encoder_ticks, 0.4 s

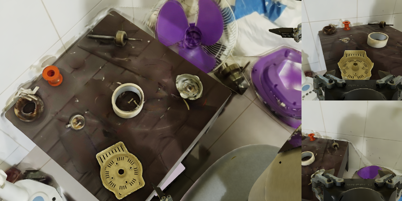R joints -112 76 72 135 19 -31 -38, 300 -337 252, 79 21 -58, 27 -96 1, 103. L joints 105 -49 -8 -112 -21 -8 -18, 273 185 61, 83 -24 -51, -28 -96 0, 102. Camera 166 228 951, 26 -26 -93, -71 -70 0
769,2917,2868,3581,2262,1694,1611,103,3246,1485,1956,775,1806,1959,1844,102

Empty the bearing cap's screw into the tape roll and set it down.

769,2917,2868,3581,2262,1694,1611,103,3214,1588,1885,753,1730,1996,1984,103
